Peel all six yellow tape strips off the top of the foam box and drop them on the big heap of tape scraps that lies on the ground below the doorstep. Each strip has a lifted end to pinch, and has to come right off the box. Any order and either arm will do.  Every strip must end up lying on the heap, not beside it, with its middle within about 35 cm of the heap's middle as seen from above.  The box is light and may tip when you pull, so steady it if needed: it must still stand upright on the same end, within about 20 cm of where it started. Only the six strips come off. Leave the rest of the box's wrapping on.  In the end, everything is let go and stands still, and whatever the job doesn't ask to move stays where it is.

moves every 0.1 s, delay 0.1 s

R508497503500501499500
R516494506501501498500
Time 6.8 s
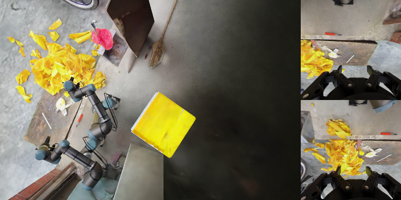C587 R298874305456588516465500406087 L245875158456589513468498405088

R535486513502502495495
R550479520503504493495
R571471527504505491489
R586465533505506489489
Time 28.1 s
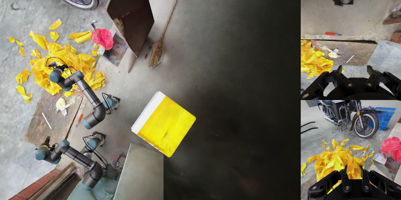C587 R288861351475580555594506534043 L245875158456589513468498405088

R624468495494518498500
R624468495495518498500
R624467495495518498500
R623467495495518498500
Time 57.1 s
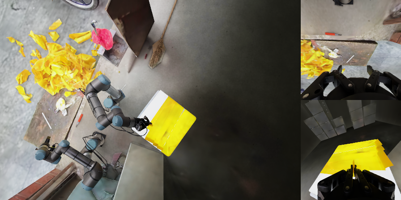C587 R507806216577562486461529413005 L245875158456589513468498405088

R540451577487491491495
R540451577487491491495
R540451577487491491495
R539451578488491491495
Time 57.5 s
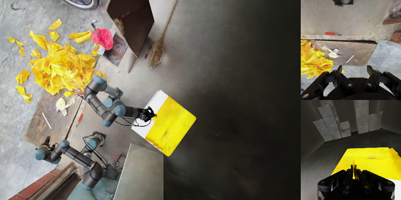C587 R516794234582556486469522407005 L245875158456589513468498405088

R538451579488491492495
R534451581488491492495
R530452582488490492495
R521454585489488492495
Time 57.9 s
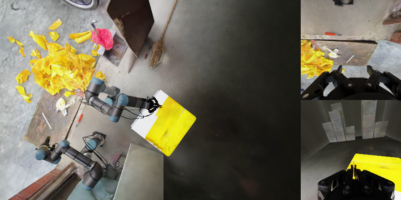C587 R525783253586549487478514403005 L245875158456589513468498405088

R513455587490486492495
R499459589491484493495
R488463589491482494496
R473468587493481495496
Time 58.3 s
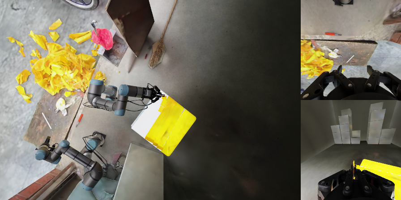C587 R529772273590542493489506401004 L245875158456589513468498405088

R462473585494480496496
R450479580496479497496
R440483576497479498496
R432487571498479499496
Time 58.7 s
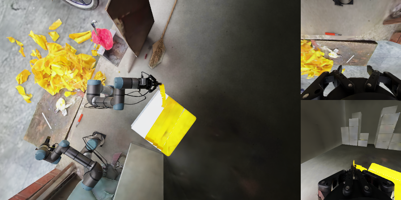C587 R521765293592539506506501400004 L245875158456589513468498405088

R427492567498479500497
R424495564499479501497
R422496563499478501497
R421497562500478501497
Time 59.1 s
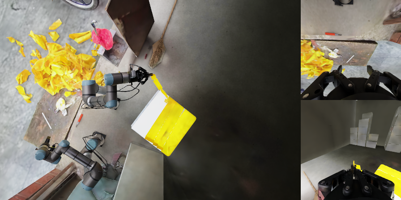C587 R504763310590539521523500403003 L245875158456589513468498405088

R420497561500478501497
R424497558500480501497
R428498555500481501497
R441498545500484501497
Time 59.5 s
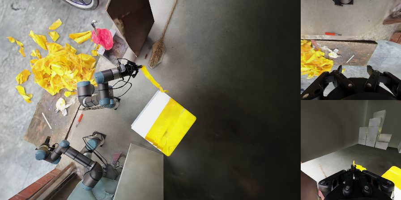C587 R485762324584540536540500408003 L245875158456589513468498405088

R452499536500487501497
R468499523500492501497
R480499514500495501497
R489499508
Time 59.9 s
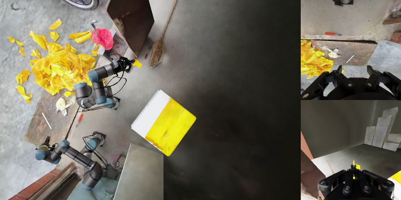C587 R473762333579541546550500413003 L245875158456589513468498405088

R494499504
R497499502
R498499501
hold
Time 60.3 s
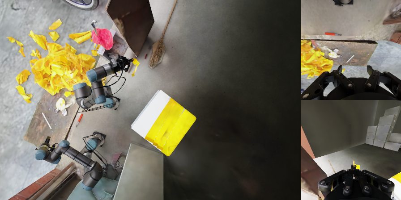C587 R471762334578541547551500414003 L245875158456589513468498405088

hold
hold
hold
hold
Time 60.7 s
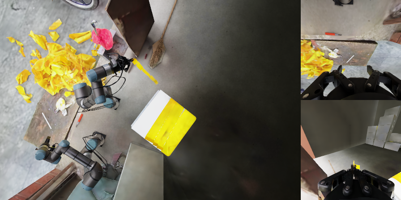C587 R471762334578541547551500414003 L245875158456589513468498405088

hold
hold
hold
hold
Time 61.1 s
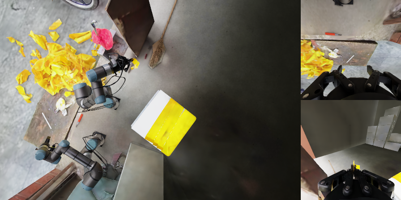C587 R471762334578541547551500414003 L245875158456589513468498405088

hold
R493504503499498500497
R486508507498495501497
R469517515496490503497
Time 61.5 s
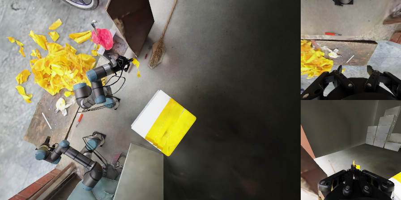C587 R471762335578541547552500414003 L245875158456589513468498405088

R455525523494486504497
R436534531492481506497
R421541537491477507497
R409546540490474508497
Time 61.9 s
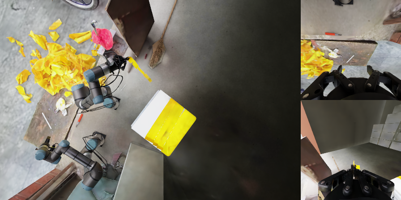C587 R463766338573544552558499419003 L245875158456589513468498405088

R401549542489472508497
R396550541489471508497
R393550539489470507497
R391549536489470507497
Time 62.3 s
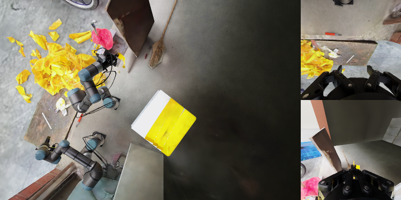C587 R438778349555554563577496436003 L245875158456589513468498405088

R390549534489470506497
R388547531490471506497
R387546529491471505497
R386545526492472505497
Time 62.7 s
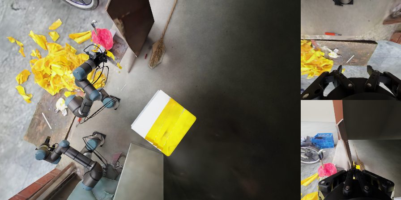C587 R411789358536562570590496457003 L245875158456589513468498405088

R385544524492473504497
R384542521493474504497
R383541519494475503497
R383540517495475503497
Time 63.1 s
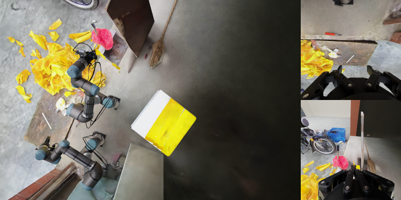C587 R384799364517568572598497479003 L245875158456589513468498405088

R382539515495476502497
R381537512496477502497
R380536510497478501497
R380535507498478501497
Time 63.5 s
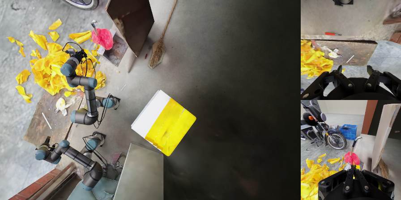C587 R356808368501571571600499499003 L245875158456589513468498405088

R379534505498479501497
R379533503499479500497
R379532501499479500497
R378532500499479500497
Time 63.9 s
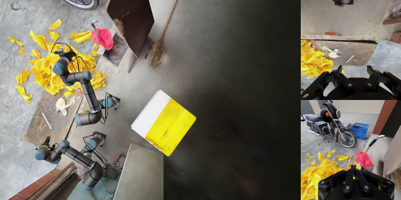C587 R327816369488572569599500517003 L245875158456589513468498405088

R378532500499480500497
R378532500499480500497
R378531499500480500497
R378530499500480500497
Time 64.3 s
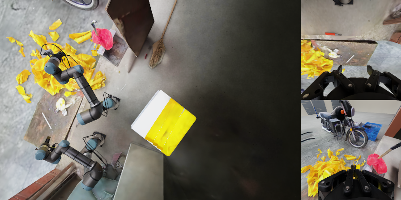C587 R298823369477572565594500534003 L245875158456589513468498405088

R379530499500480500497
R379530499500480500497
R379531499500480500497
R380534499500480500497
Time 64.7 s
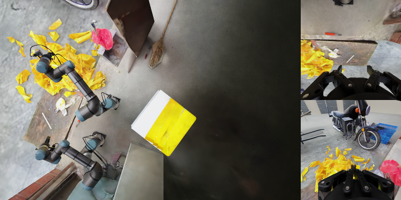C587 R269830369466572561587500549003 L245875158456589513468498405088

R380537498500480500497
R382542497500481500497
R384547497501482500497
R388553496501484501497
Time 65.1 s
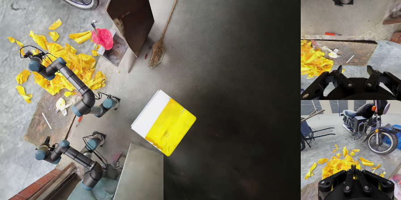C587 R241839369457572554578500562003 L245875158456589513468498405088

R390559495501485501497
R394565494501487501497
R398570493501488501497
R401575492501489501497
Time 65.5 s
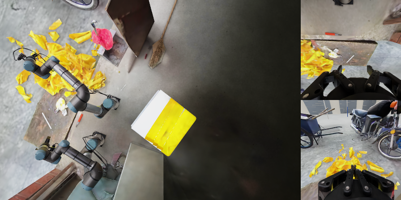C587 R214852368450571549570500572003 L245875158456589513468498405088

R404579491501490501497
R407581491501491502497
R409582490501491502497
R418576491501492502497
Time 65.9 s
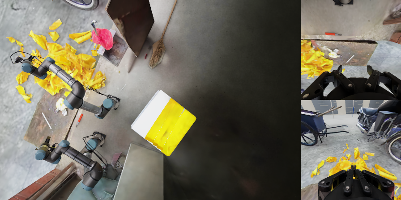C587 R191870366445570545563500577003 L245875158456589513468498405088

R426570492501493501497
R441556493501495501497
R454544495501496501497
R470529497501498500540
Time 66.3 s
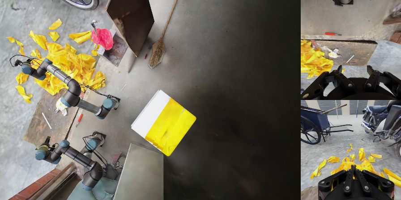C587 R174885364441569543559500581003 L245875158456589513468498405088

R482518498501499500540
R491511499500499500540
R496506500500499500540
R498504500500499500529
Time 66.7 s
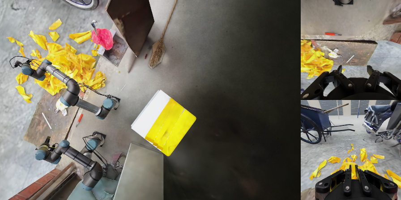C587 R167891363440568542558500582022 L245875158456589513468498405088

R499503500500500500514
R499503500
R500503500
R500503500
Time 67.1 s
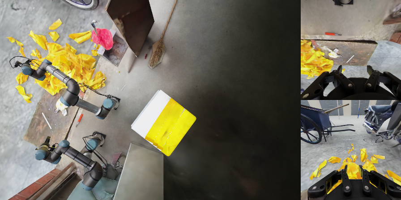C587 R167891363440568542557500582044 L245875158456589513468498405088

R500503500
R500503500
R500503500
R500503500
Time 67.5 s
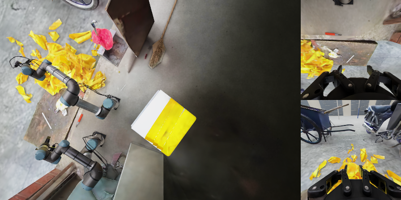C587 R167891363440568542558500582044 L245875158456589513468498405088

R500502500
hold
hold
hold
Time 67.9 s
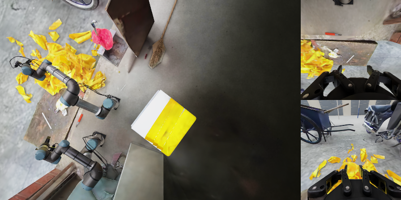C587 R167892363440568542558500582044 L245875158456589513468498405088

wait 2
R509498500499501500500
R518495499499502500500
R539489498498505499500
R558482498498508500500
R580476496497512499500
R598472495496514499500
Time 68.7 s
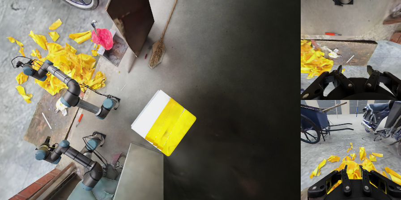C587 R174891362442570543560501580044 L245875158456589513468498405088

R611469494496516499500
R619468493495517499500
R623467492495518499500
R624468492495518498500
